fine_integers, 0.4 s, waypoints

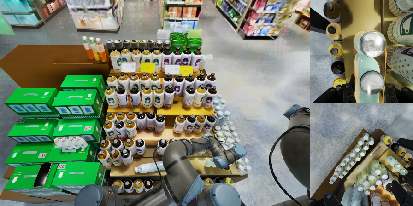R 292 -803 477, 15 7 -99, -64 77 -4, 87. L 266 -507 132, 10 0 -99, 99 -4 10, 46. Camera -76 28 1259, 64 -2 -77, -1 -100 2
29196,-80321,47725,-10138,28009,181,8722,26608,-50719,13151,22143,21235,1143,4603

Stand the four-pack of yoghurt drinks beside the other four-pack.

29196,-80317,47715,-10135,28001,167,8741,27448,-37372,24340,22055,21191,1104,480
